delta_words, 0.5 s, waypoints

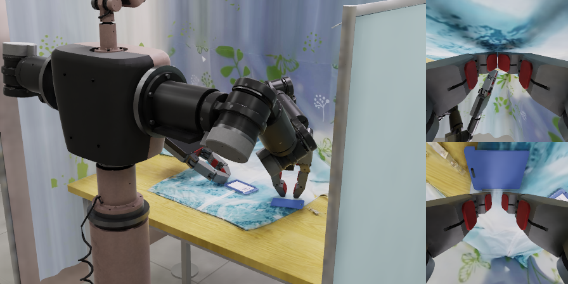R 254 730 1597, 11 94 33, -95 1 30, 29. L 53 733 1717, 76 50 -41, 47 1 88, 3. Camera 752, 0 33 95, 100 0 0

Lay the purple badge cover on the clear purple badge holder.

R right 0 close 3 L right 0 tipaway 0 close 1
